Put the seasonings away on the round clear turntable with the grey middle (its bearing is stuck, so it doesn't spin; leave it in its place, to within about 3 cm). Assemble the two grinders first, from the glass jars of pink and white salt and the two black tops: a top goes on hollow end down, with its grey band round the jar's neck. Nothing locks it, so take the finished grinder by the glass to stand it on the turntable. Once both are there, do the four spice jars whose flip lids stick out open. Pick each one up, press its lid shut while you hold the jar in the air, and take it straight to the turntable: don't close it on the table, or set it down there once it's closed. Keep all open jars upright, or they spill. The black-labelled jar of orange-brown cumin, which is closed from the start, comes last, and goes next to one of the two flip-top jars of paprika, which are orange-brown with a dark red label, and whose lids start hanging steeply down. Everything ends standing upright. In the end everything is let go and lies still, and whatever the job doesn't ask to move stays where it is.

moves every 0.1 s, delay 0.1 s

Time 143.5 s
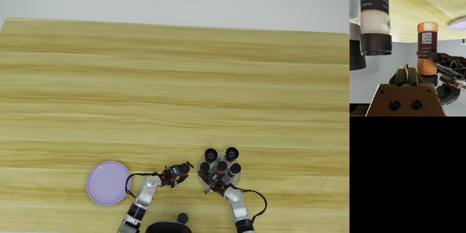C564 R529769320428532562434499425000e567743247 L517774321578545543452500588037e464753261

R499502498 L503496500
L503496501
L502497500
L502498500
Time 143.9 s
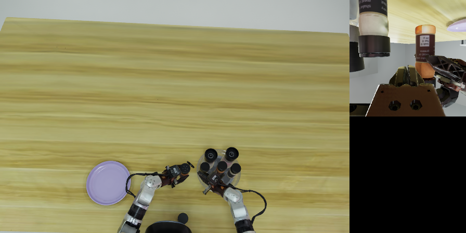C564 R529769319428533562435499424000e567743247 L518773321579544543452500588037e464753261

L501498500
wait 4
R490504507
R481508514501502500500
R478508518
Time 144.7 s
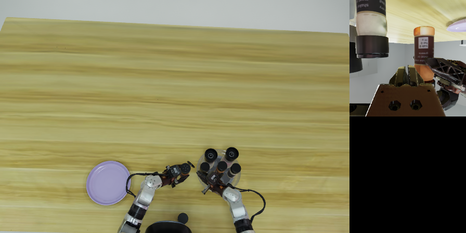C564 R527770320428532562435499424000e567743248 L518773321579544543452499588037e464753261

R481508517
R488497513
R493488508
R499484508
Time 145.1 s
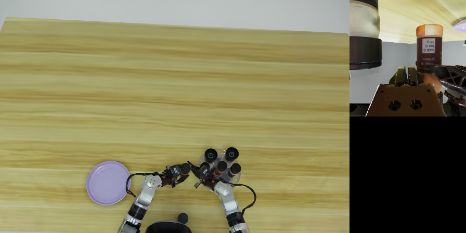C564 R521771326430534563433500426000e563745254 L518773322579544543452499588037e464753261

R503481511
R506475514502500503500
R507471514503499503500 L500502499
R506472510
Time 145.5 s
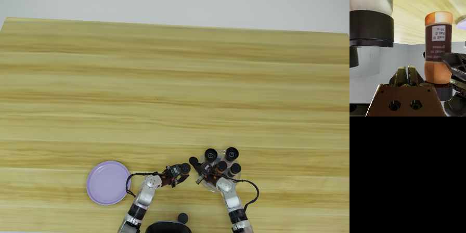C564 R523766329430534563433501426000e565743255 L518772322579543543452499588037e464753261

R503471506
R497470501
R494470498
R489474493
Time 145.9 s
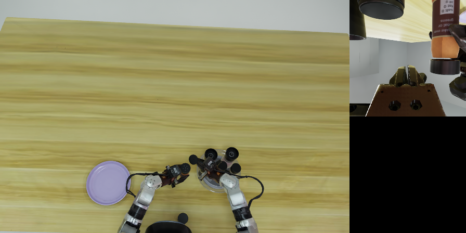C564 R524758330430534563434501425000e567740257 L518773322579544543452499588037e464753261

R486477490
R484485486
R483492484
R483499486
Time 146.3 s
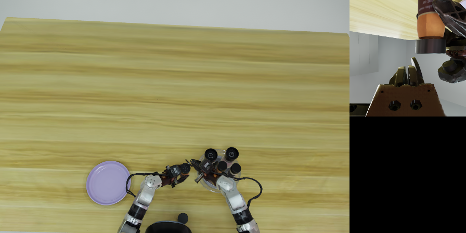C564 R520752326430533563434501425000e568740255 L518773321579544543452500588037e464753261

R482504488
R486509492
R490512495
R494509499
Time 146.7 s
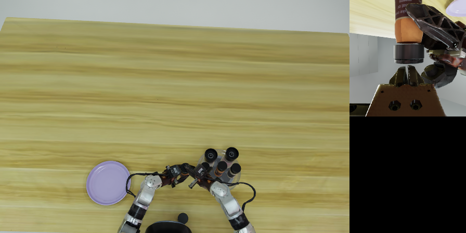C564 R514754321429533563434500425000e567742253 L518773322579544543452499588037e464753261

R498508500
R499507500
R500506500
R504496498 L501498500
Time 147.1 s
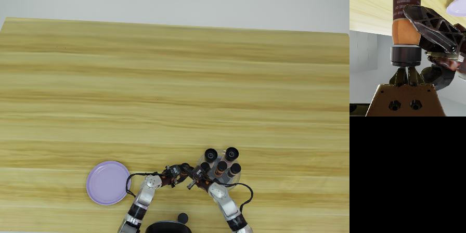C564 R513756322429531563434501425000e566743252 L517773322578545543452499588037e464753261

R507486495 L501498500
R510485493 L501498500
R508486493
R508490494
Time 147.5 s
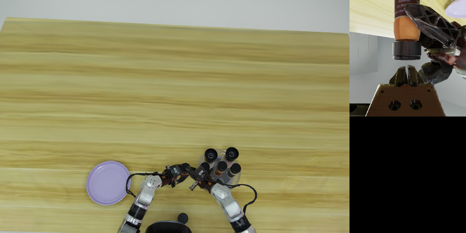C564 R516753320430533563433501425000e568741251 L518773322579544543453498588037e464753261

R507491496
R506492496
R505492496
R505493496
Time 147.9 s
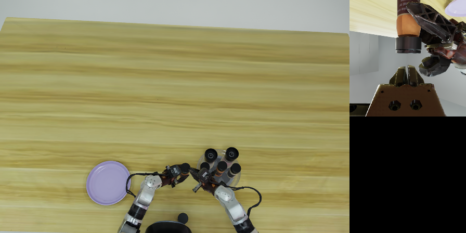C564 R519751317430533563433501426000e570739248 L518773322579544543452499588037e464753261

R505493497
R503495499
R501496500
R500497500
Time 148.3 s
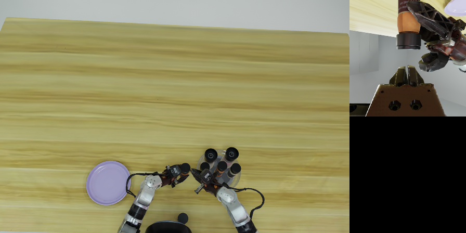C564 R520750317430533563433501426000e571739247 L518773322579544543452499588037e464753261

R500498500
hold
hold
hold
hold
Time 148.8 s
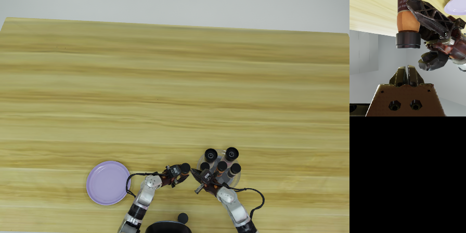C564 R520749316430532563433501426000e571739247 L518773322579544543452499588037e464753261

hold
hold
R502506502498498498540
R503512503497497497540
R500517504496495495540
